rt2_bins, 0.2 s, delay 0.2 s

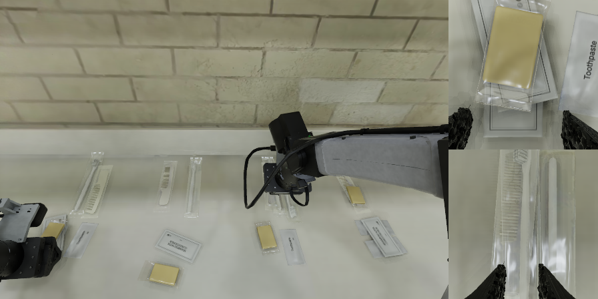R 402 -130 44, 45 -1 -89, -1 -100 0, 27. L 237 384 24, 44 0 -90, 4 -100 2, 67. Camera 3 33 548, 73 -4 -69, -3 -100 3

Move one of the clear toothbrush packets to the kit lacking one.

0 128 128 128 128 128 128 185 128 128 124 128 128 128 72
